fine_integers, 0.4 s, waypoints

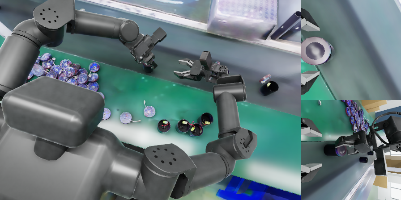R 490 -190 124, 6 91 -40, 100 -7 0, 60. L 494 -28 77, 23 -5 -97, -43 -90 -5, 84. Camera 54 -190 921, 28 9 -96, 34 -94 1
48953,-19023,12402,-15736,-14603,-10193,5966,49383,-2822,7731,-30408,6894,-3725,8410

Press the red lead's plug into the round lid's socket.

48946,-19029,12387,-15737,-14600,-10192,6048,49036,-2746,8940,-30391,6907,-3740,8486
